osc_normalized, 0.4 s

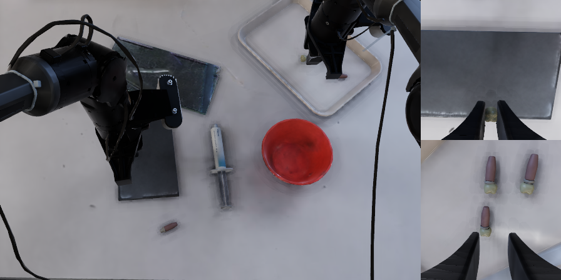R 475 -206 46, 9 4 -99, -99 -9 -10, 24. L 278 96 48, 0 -9 -100, -99 -16 2, 10. Camera 4 8 704, 41 -5 -91, 2 -100 6

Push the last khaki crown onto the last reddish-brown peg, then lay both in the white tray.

[-0.152, 0.140, 0.009, -0.047, 0.009, 0.452, 0.51, 0.306, 0.075, 0.108, -0.377, -0.059, 0.184, 0.92]
